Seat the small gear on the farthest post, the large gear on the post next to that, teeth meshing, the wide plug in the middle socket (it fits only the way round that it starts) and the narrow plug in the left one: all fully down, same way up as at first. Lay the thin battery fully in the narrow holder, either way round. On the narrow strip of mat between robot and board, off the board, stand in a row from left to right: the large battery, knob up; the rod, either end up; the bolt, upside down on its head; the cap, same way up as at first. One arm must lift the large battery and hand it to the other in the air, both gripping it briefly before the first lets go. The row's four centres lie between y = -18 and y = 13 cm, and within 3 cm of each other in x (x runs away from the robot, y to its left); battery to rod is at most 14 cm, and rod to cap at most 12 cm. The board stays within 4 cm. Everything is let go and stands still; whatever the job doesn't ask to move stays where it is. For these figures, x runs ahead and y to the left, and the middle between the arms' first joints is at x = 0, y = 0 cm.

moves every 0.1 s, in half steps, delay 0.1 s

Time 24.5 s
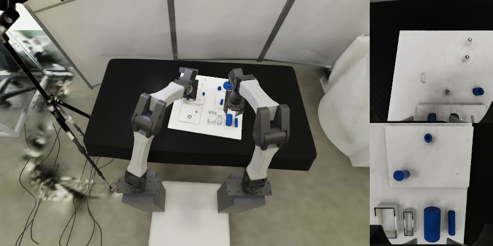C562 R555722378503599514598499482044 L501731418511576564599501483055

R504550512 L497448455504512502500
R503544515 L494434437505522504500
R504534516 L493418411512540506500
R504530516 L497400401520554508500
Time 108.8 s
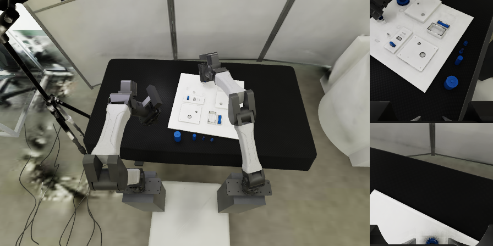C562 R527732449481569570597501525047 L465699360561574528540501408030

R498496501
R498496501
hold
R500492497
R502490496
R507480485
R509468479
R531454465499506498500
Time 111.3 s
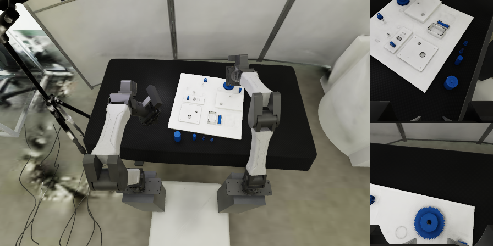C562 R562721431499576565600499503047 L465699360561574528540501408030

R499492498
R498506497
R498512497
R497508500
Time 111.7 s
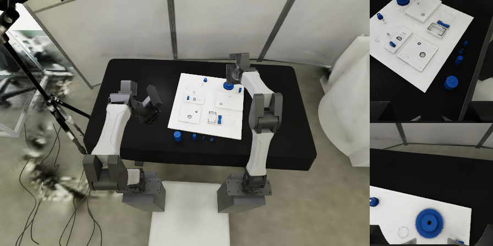C562 R562720431499576565600499503047 L465699360561574528540501408030

R498504501
R498504501
R498504501
R500504503
R501504502
R501504502
R501504502
R500504503
R500504503
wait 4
R499506506
R499508508
R496518515
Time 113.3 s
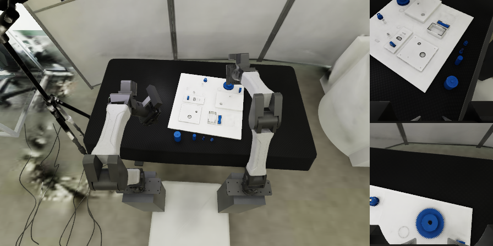C562 R562720431498576565600499504047 L465699360561574528540501408030

R495526521
R494534526
R492538530500498500500
R492532530
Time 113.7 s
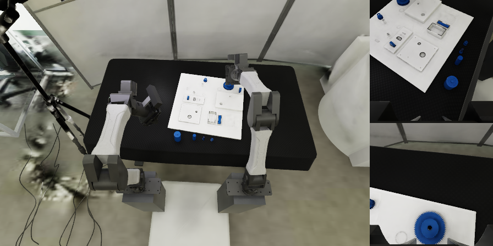C562 R562725434498577564600499504047 L465699360561574528540501408030

R492524530
R493514527506498501500
R492510526508498501500
R494506522508498501500
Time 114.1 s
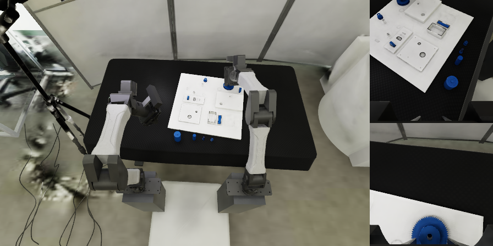C562 R562730437498578563600499504047 L465699360561574528540501408030

R494506519507500500500
R494506516
R495504514
R495500514
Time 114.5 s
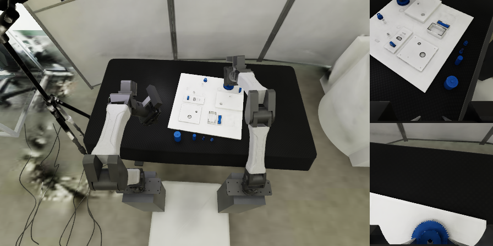C562 R561732438498577563600499504047 L465699360561574528540501408030

R495496514
R495496514
R495496511
R494498509
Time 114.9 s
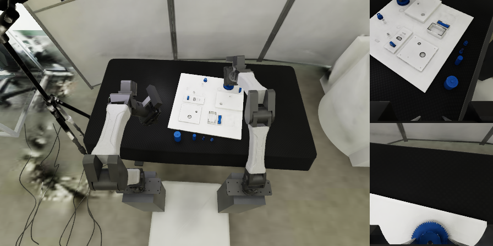C562 R561731439498577564600499504047 L465699360561574528540501408030

R496498508
R496500505
R497502502
hold
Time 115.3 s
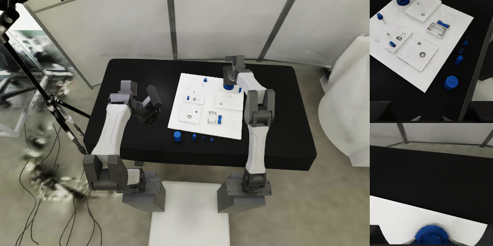C562 R561731440497576565600499505047 L465699360561574528540501408030

hold
hold
hold
R502500499498500501460
R502500499498500501460
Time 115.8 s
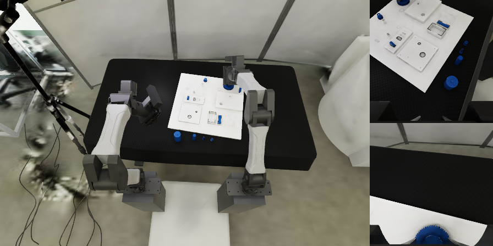C562 R560731440497576565600499505033 L465699360561574528540501408030

R502500499498500501468
R502504496498500501472
R502504496498500501472
R502502496498500501472
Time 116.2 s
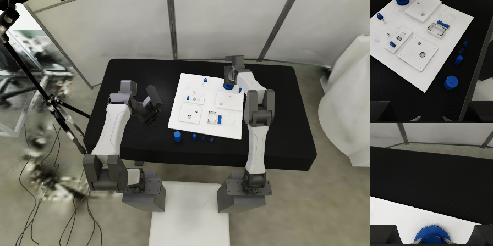C562 R560731440497575566600499505029 L465699360561574528540501408030

R503496498
R503492498499500498490
R496472498506500498490
R490454497513500501490
R469432498523496501490
R446412497531490502490
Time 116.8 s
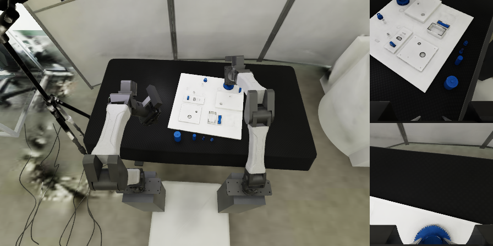C562 R560731439497575566600499505029 L465699360561574528540501408030

R408398502532480504490
R379388511534472505490
R363396515529468506490
R360414507521468505490
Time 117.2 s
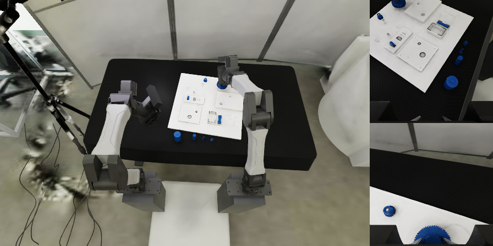C562 R544724438489569572599500516029 L465699360561574528540501408030

R377434505517474503490
R396452506514480502490
R430486501507488500490
R455508503
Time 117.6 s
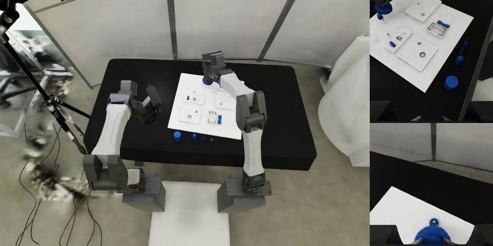C562 R525717438478564574596500528029 L465699360561574528540501408030

R478522504
R492526506
R497520507
R497518507
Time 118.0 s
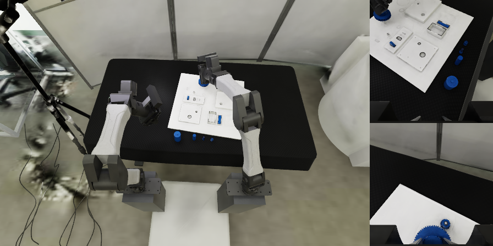C562 R523721438477564573595500530029 L465699360561574528540501408030

R498522504
R498526501
R500524500
R500520500
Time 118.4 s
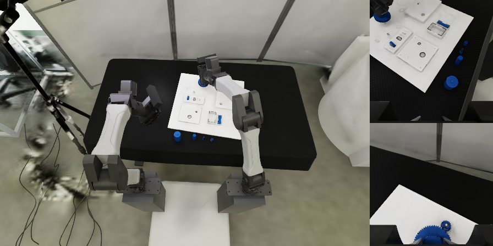C562 R523723439477564573595500530029 L465699360561574528540501408030

R498512501
R498508501
R499508498
R499508498
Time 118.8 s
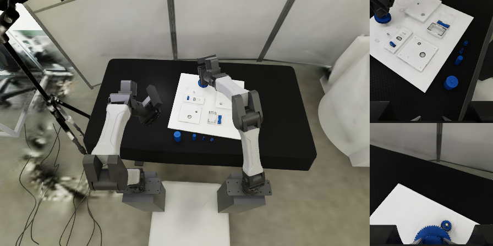C562 R522724439477563574595500530029 L465699360561574528540501408030

R499510498
R499506498
hold
hold
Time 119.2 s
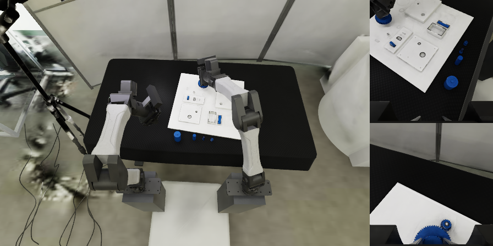C562 R522725439477563574596499530029 L465699360561574528540501408030

hold
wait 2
R502504499
R502506499498502501490
R500510497498506501490
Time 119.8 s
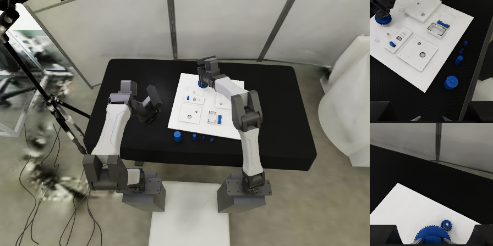C562 R522725439478563574596499529029 L465699360561574528540501408030

R502514496500508503490
R500514497500508503490
R500512497500506503490
R502508499
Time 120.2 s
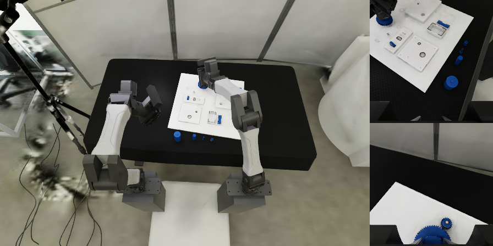C562 R523727439479563575596500526029 L465699360561574528540501408030

R500508497
R500508497
R500508497
R499508498
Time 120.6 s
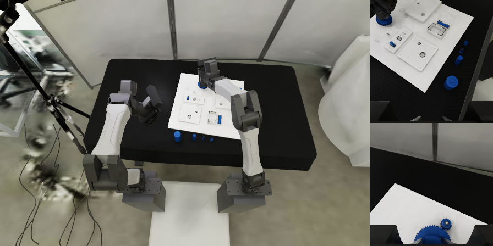C562 R523727439480562576597501525029 L465699360561574528540501408030

R500510500
R498510501
R500508503
R498510504
R498510504
R500510503
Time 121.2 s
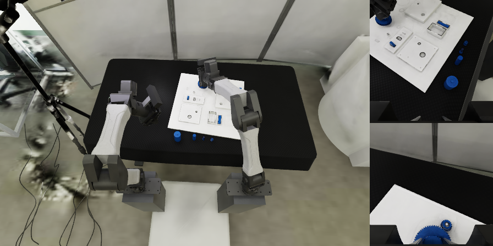C562 R522727440480562576597501525029 L465699360561574528540501408030

R500506500
hold
hold
hold
